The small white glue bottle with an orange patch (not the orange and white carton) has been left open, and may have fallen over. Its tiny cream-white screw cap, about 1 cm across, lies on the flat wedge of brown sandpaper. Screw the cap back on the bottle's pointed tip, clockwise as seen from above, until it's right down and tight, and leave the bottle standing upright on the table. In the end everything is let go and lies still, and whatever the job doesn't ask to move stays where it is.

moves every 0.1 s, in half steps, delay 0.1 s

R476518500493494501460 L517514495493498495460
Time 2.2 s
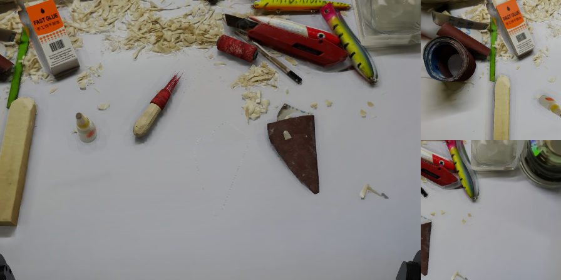C564 R571612348498589546600501503094 L426613349502588548600498499094

R452538497486488502460 L533530492488496492460
R434554497480484504460 L546544489482492489464
R455540497484492503467 L536534489485492492485
R462542499484496500476 L532534488485488492492
R457548500482494500492 L531538486482486492500
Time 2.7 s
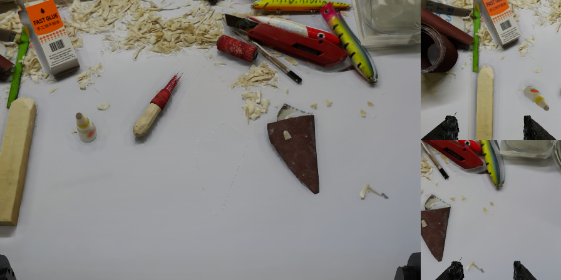C564 R561619347491592537599504513027 L432618349506591542600493499040

R445562498477490499500 L539552484476488492500
R462546502483496499500 L529538488482490495500
R466546504483498496500 L526542487480488496500
R463550503482496495500 L526548487477488499500
R453566501475492493500 L533558486475488498500
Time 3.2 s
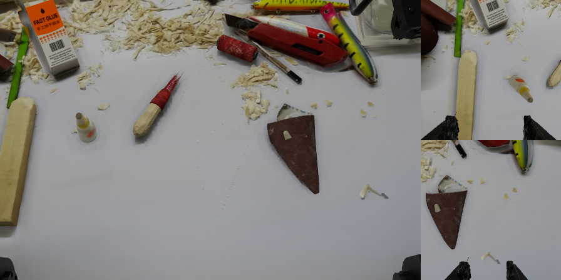C564 R552628346489596524598506520023 L439625347508594533599490505040

R452576500471492491500 L535562488473488500500
R455576500472494490500 L533562486474486501500
R455574500474494491500 L532560488476486503500
R470550500482496492500 L520542493484488503500
R473552500484496491500 L519542497487488503500
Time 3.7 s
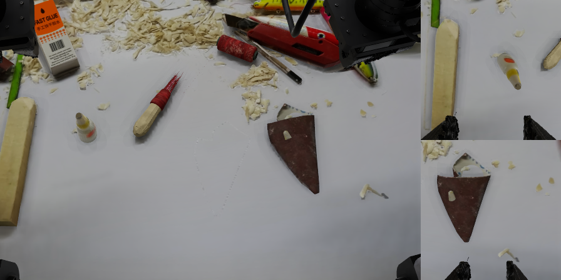C564 R541643346492600505596506528023 L446636344508598517599490510040

R470558497482496489500 L521548497487488503500
R461574495475492487500 L529560493484490506500
R473558494479496489500 L521546497487492503500
R475558496481496488500 L520544498488492505500
R475556493482496486500 L518542500490490506500
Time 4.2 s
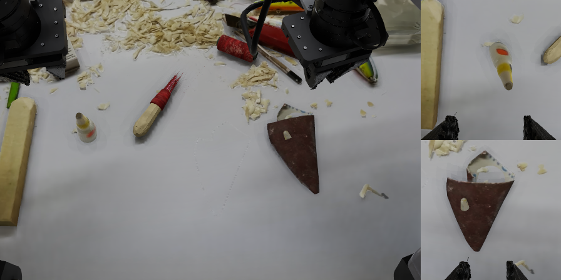C564 R534654347497600493594505533023 L451644343506599509599493515040

R469562493481494485500 L523550493488492508500
R474558491482494486500 L520548493488492508500
R482546495487496488500 L513538494490492506500
R488534495491498490500 L509530498493492507500
R490528495491498490500 L506526498494494505500
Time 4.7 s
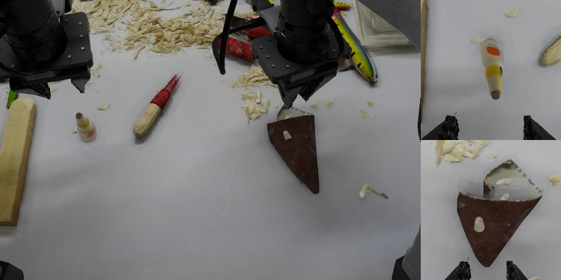C564 R527665346503599483593503537023 L456652342504600503598496518040

R493524495492498491500 L505524493494496505500
R496520496492498491500 L502522493494496505500
R496516496493498493500 L502520493493496507500
R496516496495498491500 L502520493493498507500
R495514497495498491500 L503520492493498507500
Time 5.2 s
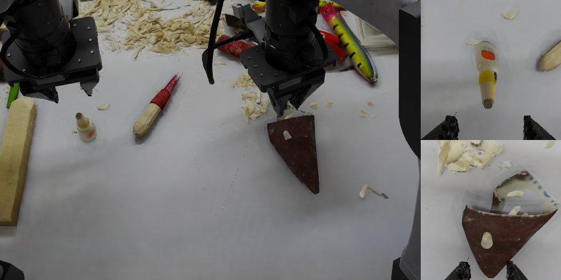C564 R525669346506598480592502539023 L457655343503600502598497520040

R497514497495500491500 L501518492493498507500
R500508497493500493500 L498516491494498505500
R501502499496502493500 L496512493494498505500
R501498499498502494500 L495510491494498505500
R501496499 L496508493494500505500
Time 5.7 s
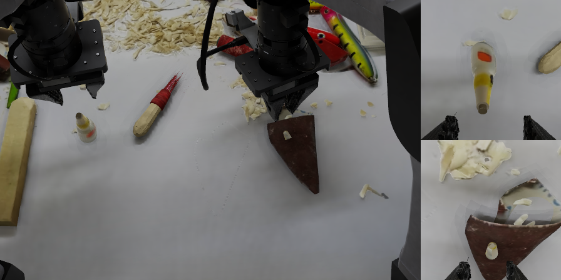C564 R524672345508597479592501540023 L458656343503600502598497521040

R503496500 L496508493494500505500
R504496499 L496508493494500505500
R504496499 L496508493497500505500
R504496499 L496506493497500505500
R503496497 L496506493497500505500
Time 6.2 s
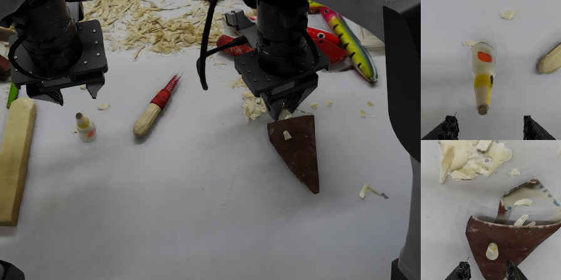C564 R524672345508597479592501540023 L458656343502600501598497521040

R503496497 L495506491494500505500
R503496497 L496506490496500504500
R503496497 L496506490496500504500
R503496497 L496506490494500505500
R503498495 L496506490494500505500
R503498495496500496500 L496506490496500504500
R503498495496500496500 L496506490496500504500
R503498495496500496500 L496506490496500504500
R505498493496500496500 L496506490494500505500
R503498495496500496500 L496506490496500504500
R505498493496500496500 L495506491496500504500
R505498493496500496500 L495506491496498504500
R505498493496500496500 L496504493496498504500
R505498493 L496504493496500504500
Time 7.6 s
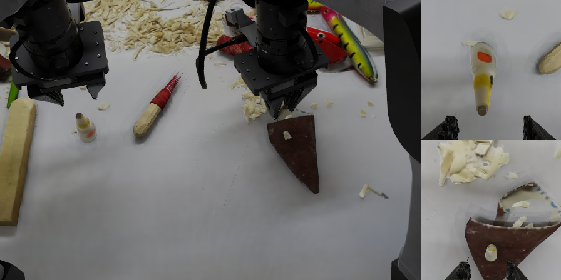C564 R524672346508598480592500540023 L458657343502600501598498521040

R505498493 L496504493496500504500
R505498493 L496504493496500504500
R506510486497502497500 L494530490496496504500
R511520479499502499500 L492550488496494504500
R513528475501504499500 L491560487496492504500
R511524479 L495542497500492503500
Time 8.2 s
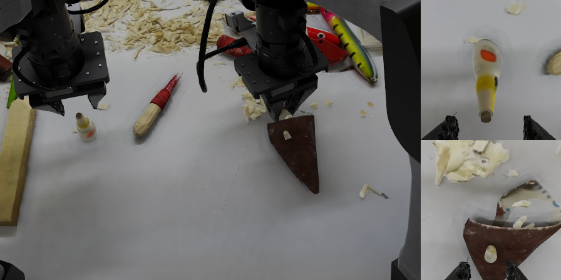C564 R525674344510597478592500539023 L458662341501600499597499522040

R505512493508502503500 L497534505504494502500
R499506501511502506500 L498530507
R500504500511502506500 L496530504
R500500500510502505500 L496526504
R500494500510500505500 L496520504
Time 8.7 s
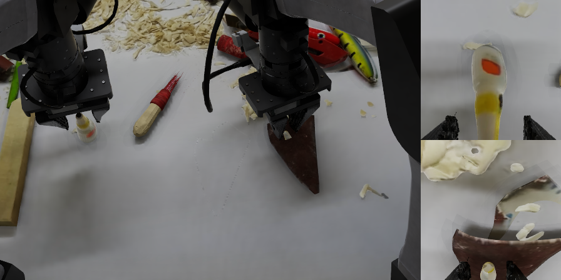C564 R526679342511597477592499538023 L458668340502600500597498524040

R499494501510500505500 L496522501
R500496500507500505500 L494522500
R500496497507500505500 L493524498
R500496497507500505500 L493522498
R500494497507500505500 L494516500
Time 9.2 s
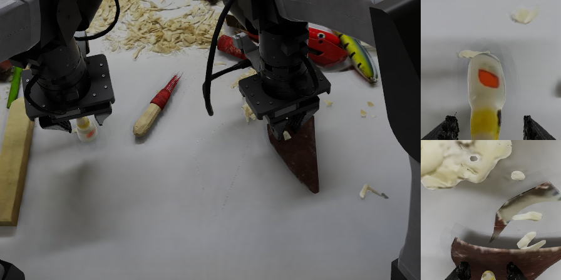C564 R526681342510597478593499538023 L458671341502600501597498524040

R500490497507500505500 L494510500
R500490497507500505500 L495508497
R500488497507500505500 L493506495496498504500
R500488497507500505500 L493506495496498504500
R500488497505500503500 L493506495496498504500
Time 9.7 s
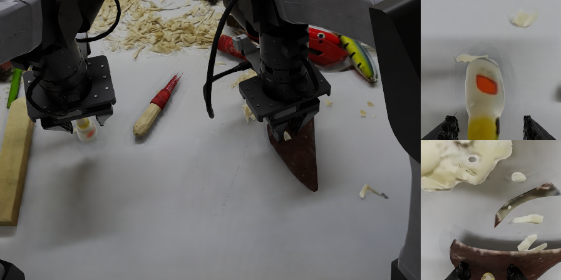C564 R526681342510597478593499538023 L458672341502600501597498524040

R500488497505500503500 L493506495496498504500
R500488497505500503500 L493506495496498504500
R500488497505500503500 L493504495
R500488497505500503500 L493504495
R500490500505500503500 L493504495
R500492500 L493504495
L493504495
L493504495
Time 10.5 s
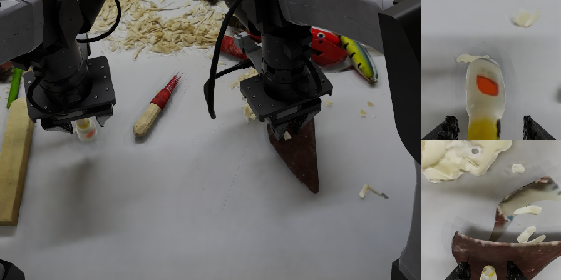C564 R526680342509598480592499538023 L458673341502600501597498525040

L496502496
L496500496
L496500496
L496498496
L498500494
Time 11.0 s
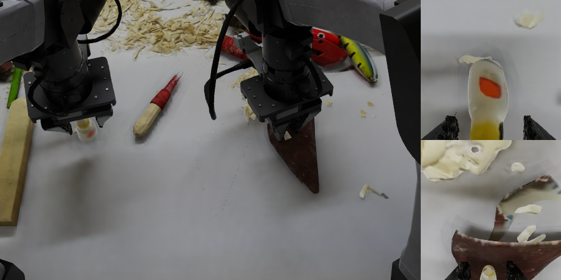C564 R526680341509598480592499538023 L457673341501600500597499525040

L499500496
L499500496
L498498494
L498498494
L498498494
L496498496
R500500500500500500485 L496498496499500501471
R500500500500500500485 L496498496499500501471
R500500500500500500493 L498498494499500501484
L498498494499500501491
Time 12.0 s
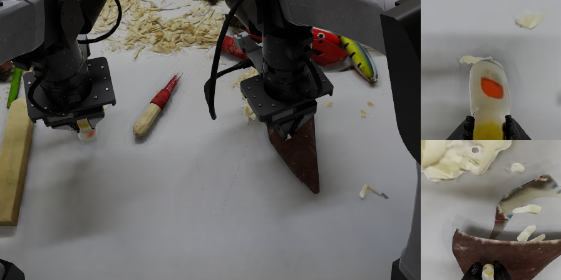C564 R526680342509598481592499538009 L457673341501600500597499525020

L498498494499500501492
L499500496499500501492
L499498496
L499498496
L499498496
L499498496
L499498496
L499498496
L499498496
L499500496
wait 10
R493474501514498501500 L500496497
R486448502527494500500 L499492499
R479448503541492501500 L499486499
R475464508547490501500 L500482500
R478490509548494500500 L500482500500542500490
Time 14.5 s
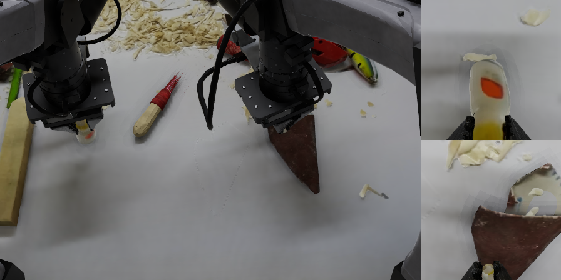C564 R524673340507600495591496542009 L457673340500600499597501525020

R476502518551496503500 L502482506503584497490
R472504525555498507500 L505482514504620496490
R467498535559500512500 L507482517506638495490
R462496539561502515500 L506482519507648493490
R458496540563502519500 L507484520507654493490
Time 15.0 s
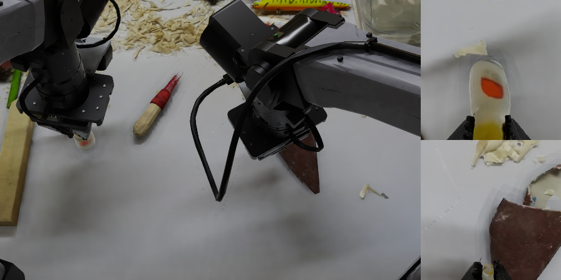C564 R521674337505597522588485545009 L456673338499600495597500475019

R456494541562504522500 L507484520507656493490
R455492543564506526500 L509484522507656493490
R452488545562508531500 L510484520506656492490
R451486544563508535500 L510484520506658492490
R448482544561510539500 L510484520506658492490
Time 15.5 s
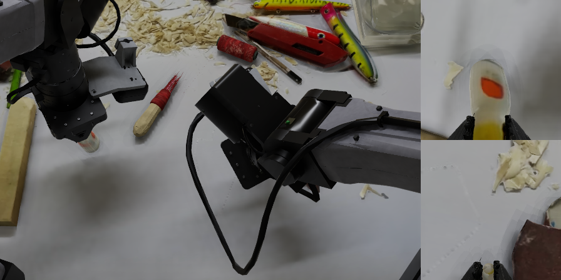C564 R517678337496587550589480541009 L455673338498600495540496409019

R447480542560510543500 L510484520506658492490
R445476543555510544500 L512484519506658492490
R447474542554512546500 L512484519506658492490
R455472537540510536500 L512484519506616492490
R461478532535510533500 L512488519507574493490
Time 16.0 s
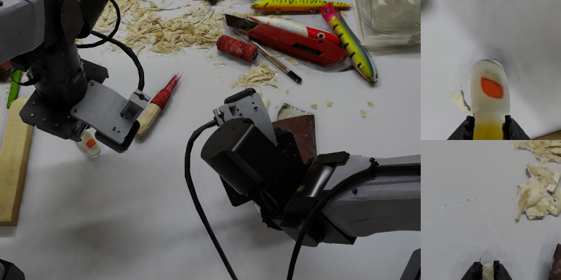C564 R512681338483568571592486536009 L455673338497600494454494412019

R466476531532510530500 L512492519507540493490
R470486524530508527500 L512494519507522493490
R475492520524508524500 L512498519507514493490
R476488521523508525500 L512500519507510493490
R475492520521506524500 L512502519507508493490
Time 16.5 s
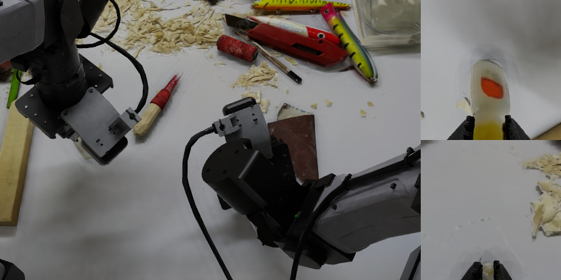C564 R508682340478556579594492532009 L455673338497600494435494424019

R479494516517504519500 L512504519507506493490
R484492512513504515500 L512504519507504493490
R485494510506502510500 L512504516507504493490
R490494509505502509500 L510504515506504495490
R491494508505502506500 L510502515506504495490
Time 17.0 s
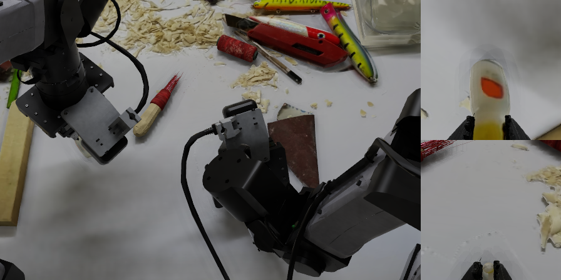C564 R507682341476550583595497530009 L455673339497600495434495425019

R491496508505502506500 L510502515506504495490
R491496508505502506500 L510502515506504495490
R491496508505502506500 L510502515506504495490
R493498507504502504500 L510502515506504495490
R493498507504502504500 L510502515506504495490
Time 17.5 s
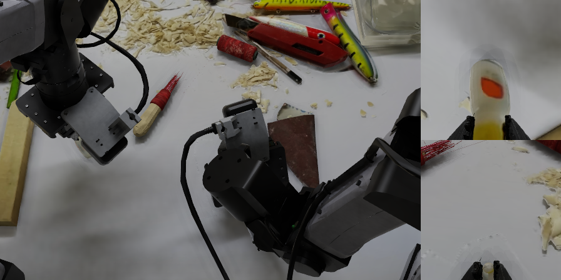C564 R506682341475549583595497530009 L455673339497600495434495425019

R493498507 L509502513506504495490
R493498507 L508502509504502496490
R493498507 L505502503
R493498507 L504500502
R493498507 L504500502
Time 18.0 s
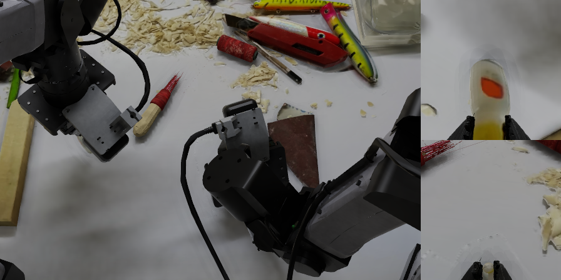C564 R506682341475549583595498530009 L455673341498600498434497425019

R493496507 L504500502
R494494505 L504500502
R494494505 L504500502
R496494504 L504500502
R497496503 L504502502
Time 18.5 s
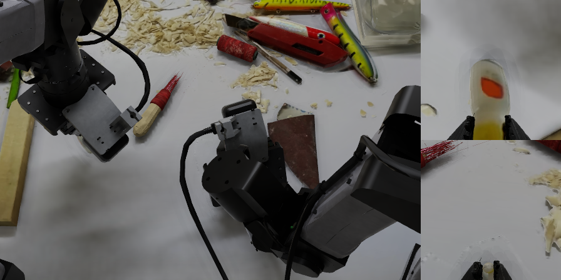C564 R506682342475548584596498530009 L455673341498600498433497425019

R497496503 L504500502
R497496503 L504500502
R497496503 L504500502
R497496503 L504500502
R497498503 L504500502
R497498503 L504500502
R498500504 L504500502500500497521
R497502503 L504500502500502497521
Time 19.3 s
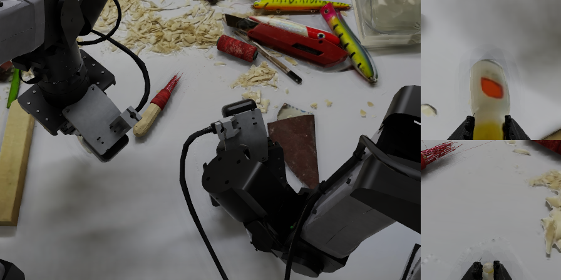C564 R506682342475548584596499529009 L455673341498600498433497425022

R497506503 L503500500500500497515
R497506503 L500500494
R499508501 L499500493
R500512500 L499498493
R500500500500500500500 L500500500500500500500
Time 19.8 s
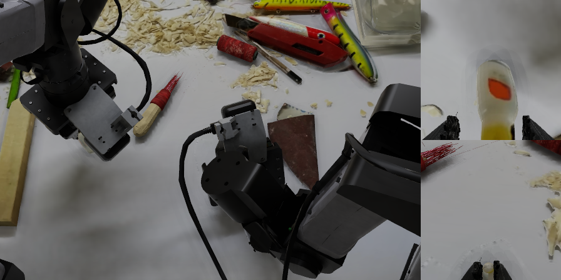C564 R505683342475546585596499529009 L456673342500600500433499426039

hold
hold
hold
L499500496
L498500494
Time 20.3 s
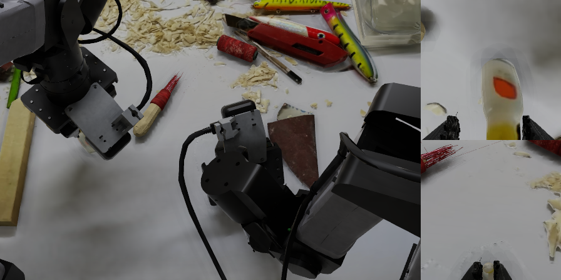C564 R505683342475546585596500529009 L456674342500600501433500426039

R501502499499500499540 L493478493496488501500
R500500500500500500540 L489456491491478502500
R500498500500500500527 L491426492491462502500
R500498497500500500505 L493402493494450502500
L494424487494458502500
